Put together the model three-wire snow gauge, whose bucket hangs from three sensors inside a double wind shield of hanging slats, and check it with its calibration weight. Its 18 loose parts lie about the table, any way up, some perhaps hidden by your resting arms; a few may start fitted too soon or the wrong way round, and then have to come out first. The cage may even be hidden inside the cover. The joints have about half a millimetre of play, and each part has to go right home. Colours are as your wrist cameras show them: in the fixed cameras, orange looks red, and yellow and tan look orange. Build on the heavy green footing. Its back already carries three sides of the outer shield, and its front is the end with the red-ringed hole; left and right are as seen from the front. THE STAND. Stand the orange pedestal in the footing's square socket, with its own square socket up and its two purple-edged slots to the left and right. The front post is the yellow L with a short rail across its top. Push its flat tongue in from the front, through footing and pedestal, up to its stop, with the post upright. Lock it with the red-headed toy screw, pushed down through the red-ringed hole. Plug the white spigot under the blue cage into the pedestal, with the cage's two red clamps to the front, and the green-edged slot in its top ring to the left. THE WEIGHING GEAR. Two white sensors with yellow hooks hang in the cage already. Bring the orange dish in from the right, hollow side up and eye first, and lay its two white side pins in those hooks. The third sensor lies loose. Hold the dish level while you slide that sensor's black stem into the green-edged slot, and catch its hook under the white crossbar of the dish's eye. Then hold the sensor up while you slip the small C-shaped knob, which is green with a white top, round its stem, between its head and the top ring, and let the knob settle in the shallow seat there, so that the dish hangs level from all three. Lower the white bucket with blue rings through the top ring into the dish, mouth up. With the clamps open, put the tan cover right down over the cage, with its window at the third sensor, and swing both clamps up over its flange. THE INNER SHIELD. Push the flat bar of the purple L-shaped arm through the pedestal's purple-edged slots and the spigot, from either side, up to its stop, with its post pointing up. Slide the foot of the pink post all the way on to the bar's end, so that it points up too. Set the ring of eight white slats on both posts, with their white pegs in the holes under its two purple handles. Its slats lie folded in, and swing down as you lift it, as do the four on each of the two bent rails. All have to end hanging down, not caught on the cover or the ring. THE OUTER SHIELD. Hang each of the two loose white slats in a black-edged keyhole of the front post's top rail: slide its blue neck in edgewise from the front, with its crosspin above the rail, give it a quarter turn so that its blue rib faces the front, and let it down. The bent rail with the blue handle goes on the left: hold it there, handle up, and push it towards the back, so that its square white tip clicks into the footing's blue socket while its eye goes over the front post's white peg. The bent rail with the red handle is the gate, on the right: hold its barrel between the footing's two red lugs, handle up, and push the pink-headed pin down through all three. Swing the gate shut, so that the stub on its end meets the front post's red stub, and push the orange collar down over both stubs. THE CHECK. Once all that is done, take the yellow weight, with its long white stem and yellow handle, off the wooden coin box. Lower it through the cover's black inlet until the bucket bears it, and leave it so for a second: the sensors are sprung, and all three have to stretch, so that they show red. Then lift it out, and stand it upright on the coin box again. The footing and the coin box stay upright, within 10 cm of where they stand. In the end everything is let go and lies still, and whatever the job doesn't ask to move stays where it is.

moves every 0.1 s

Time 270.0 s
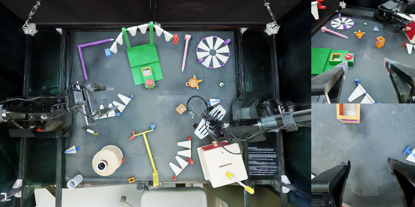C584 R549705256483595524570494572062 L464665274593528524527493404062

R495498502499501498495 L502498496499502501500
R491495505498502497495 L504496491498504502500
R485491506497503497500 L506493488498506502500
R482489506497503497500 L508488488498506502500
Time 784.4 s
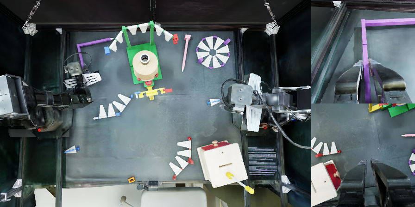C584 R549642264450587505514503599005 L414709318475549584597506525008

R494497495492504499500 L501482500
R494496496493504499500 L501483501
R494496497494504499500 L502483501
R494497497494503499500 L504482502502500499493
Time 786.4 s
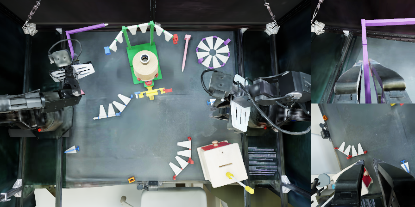C584 R539638258456588482527533590014 L415680320473546585596507527008

R495495498494503500500 L506479500
R495495498495502500500 L506479500
R495494498495502500500 L507478500
R496495498495502500500 L507479500
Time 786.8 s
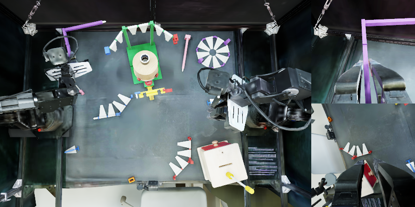C584 R537637257456587477530538588014 L414675319473546584596507527008

R495495498494502499500 L510480500501503499493
R495494499494502499500 L513480500501504499493
R495494499494502500500 L514479500502504499493
R495494498494502500500 L515479499503505499493
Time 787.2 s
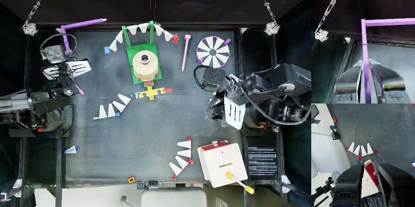C584 R535635256457586473532543585014 L416669319475546585597508524008

R494494498494503500500 L515479499503505500493
R494493498494502500500 L515479499503505500493
R494493498494502500500 L515478500503505499493
R496494499495502500500 L513481500502504499493
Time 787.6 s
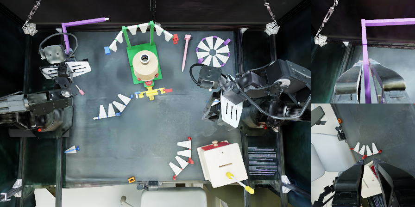C584 R533634255457584468534548581014 L418664318478544587597509521008

R496494499495502500508 L516485500503505499493
R495493499494502500508 L520487500504506500493
R494492499493502500500 L524487500505507500493
R494492499493502500500 L525488499506507501493
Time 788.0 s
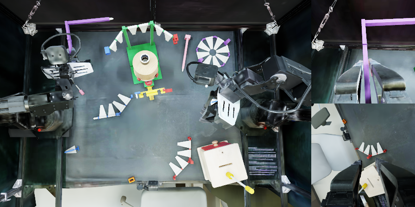C584 R531633255457583464536553577022 L422662318482541590598509516008

R494492499494502500500 L525488499506507501493
R494492499494502500500 L525488499506507500493
R495492498494502500500 L523488499505506499493
R495492499494502500500 L522489498505506499493
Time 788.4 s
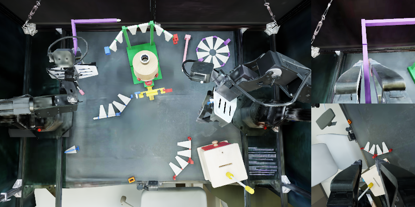C584 R528631254457581459538557573022 L428660318487536592599511510008

R495491500494501501500 L524489497505506499493
R495491500494501501500 L525489496505506499493
R495491501493502500500 L525490496505507499493
R494491500493502500500 L524490496505507499493
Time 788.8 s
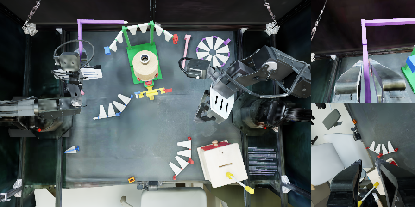C584 R526629254457578454540562568022 L433658317492532595599512505008

R494491500493501501500 L525489496505507499493
R495491500494501501500 L525489496505507499493
R497492499496501501500 L525490495505506499493
R500494499 L525490493505506498493
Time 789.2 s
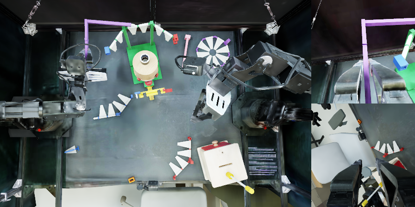C584 R524628254456575451541565564022 L439656315497527596599513499008

R501495500 L524490492505507498493
R502496500 L524490492505507498493
R502496500 L524489493505507498493
R502496500 L524489492505506499493
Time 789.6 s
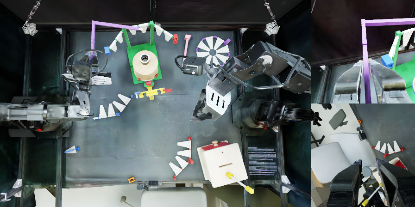C584 R524627254456575450541566563022 L445655313503523597599514493008

R502497500 L524490492505506499493
R502497499 L520491493504505498493
R502497500 L519491492504505498493
R501498499 L520491491504506498493
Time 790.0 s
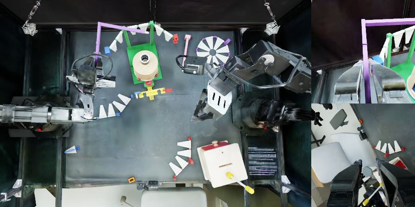C584 R524627254456574450541566563022 L449654311507519598598516489008

L522491490504507498493
L523490489504507497493
L523490489504507497493
L523490489504507498493
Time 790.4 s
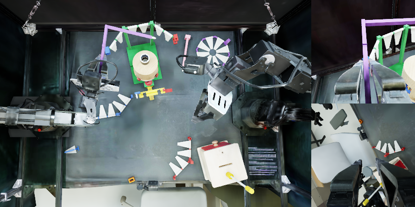C584 R524627254456574450541566563022 L454653309514515598597516484008

L523490489504506498493
L520492490504505498493
L519492489504506498493
L520491488504506497493
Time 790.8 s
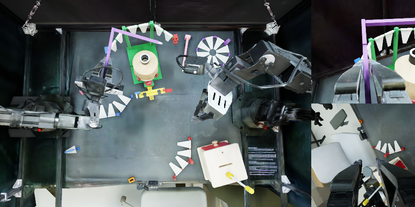C584 R524627254456574450541566563022 L459652306519511598596518479008

L521491486504507497493
L521491486504506497493
L521491486504506497493
L521490486504507497493
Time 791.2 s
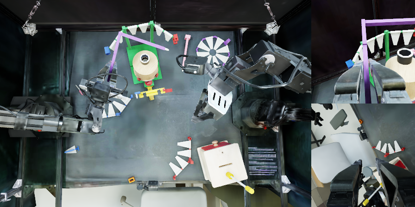C584 R524627254456574450541566563022 L464651302525507597595518475008

L521490486504507497493
L519491486503506497493
L519492485503506497493
L519492484503506497493
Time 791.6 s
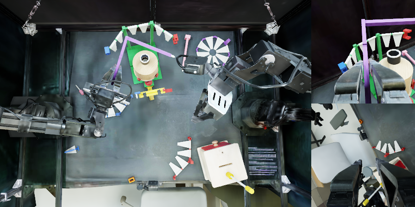C584 R524627254456574450541566563022 L468651299530504595593519470008

L519491484503507497493
L519491484503507497493
L519492483503507497493
L519491483504506497493
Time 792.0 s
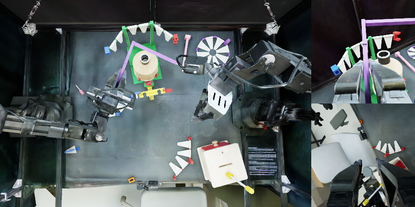C584 R524627254456574450541566563022 L473650295536500593591521465008

L519491482503506497493
L517491484503506497493
L517492483503507497493
L517492482503507497493
